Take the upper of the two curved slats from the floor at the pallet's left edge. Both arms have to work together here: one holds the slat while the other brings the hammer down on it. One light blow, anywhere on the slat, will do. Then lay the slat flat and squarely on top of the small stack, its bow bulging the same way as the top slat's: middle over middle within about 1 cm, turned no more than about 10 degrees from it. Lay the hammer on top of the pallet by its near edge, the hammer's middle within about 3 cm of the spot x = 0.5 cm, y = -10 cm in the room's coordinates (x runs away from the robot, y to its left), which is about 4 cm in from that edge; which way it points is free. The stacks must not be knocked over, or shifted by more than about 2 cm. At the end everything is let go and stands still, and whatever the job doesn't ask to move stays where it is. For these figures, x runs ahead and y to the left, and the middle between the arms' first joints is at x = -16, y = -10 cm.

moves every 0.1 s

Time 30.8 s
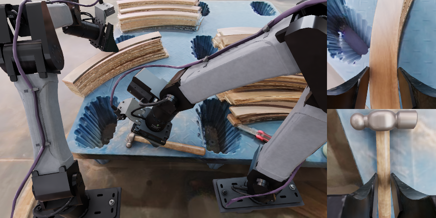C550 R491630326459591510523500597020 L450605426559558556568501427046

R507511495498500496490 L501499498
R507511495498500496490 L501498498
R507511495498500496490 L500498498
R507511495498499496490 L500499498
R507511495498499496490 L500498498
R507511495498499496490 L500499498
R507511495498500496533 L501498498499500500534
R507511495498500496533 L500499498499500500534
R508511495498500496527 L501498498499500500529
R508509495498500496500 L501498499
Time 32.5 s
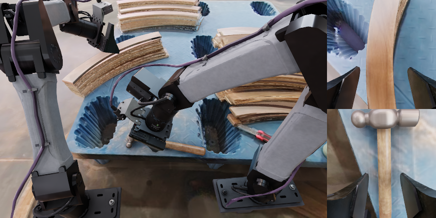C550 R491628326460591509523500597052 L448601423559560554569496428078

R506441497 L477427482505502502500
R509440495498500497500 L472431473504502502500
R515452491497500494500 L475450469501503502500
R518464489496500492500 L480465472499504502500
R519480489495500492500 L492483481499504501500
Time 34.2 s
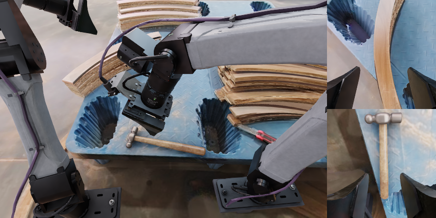C550 R492607325462592508523501597052 L437578413559559555570497428078

R504494498 L502496502503503502500
R502496499 L503496502503503502500
R502498500 L502496502503503502500
L502496502503502502500
L502496502503502502500
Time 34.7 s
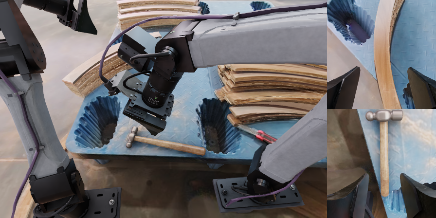C550 R492606325463592508523501597052 L437578413559559555570497428078

L502496502503502502500
L502496502503502502500
L503497502503503502500
L502497502503502502500
L501496502502502502500
L501497502
L501496501
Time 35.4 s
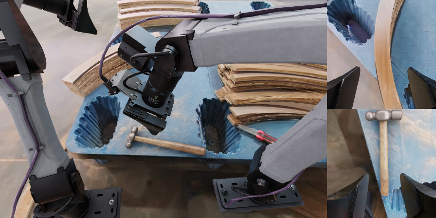C550 R492605325463592508523501597052 L437578413559559555569498428078

L501497501
L501497501
L501497501
L500497501
L500497501
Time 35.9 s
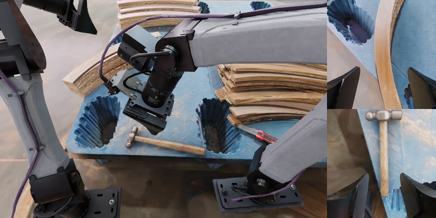C550 R492605325463592508523501597052 L437578413559559555569498428078

L501497501
L501497501
L501497501
L500497501
L501497501
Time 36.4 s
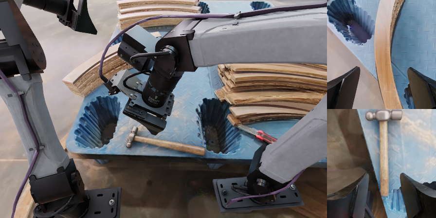C550 R492605325463592508523501597052 L437578413559559555569499428078

L501497501
L501497501
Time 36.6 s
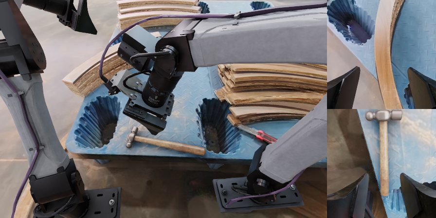C550 R492605325463592508523501597052 L437578413559559555569499428078

done
